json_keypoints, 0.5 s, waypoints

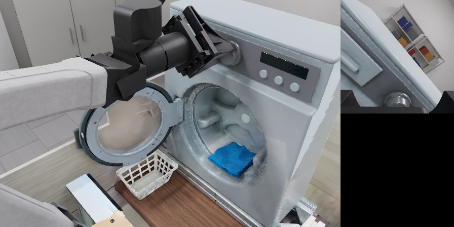R 399 6 427, 100 2 -3, 4 -65 76, 41. Camera -41 -324 688, 54 59 -60, 74 -67 0
{"arm": {"points": [278.8, 3.7, 430.2, 397.6, 26.1, 403.6, 399.9, -13.2, 449.7]}}

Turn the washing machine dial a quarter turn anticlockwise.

{"arm": {"points": [279.2, 4.4, 430.6, 398.5, 3.5, 402.9, 399.7, 4.0, 452.6]}}
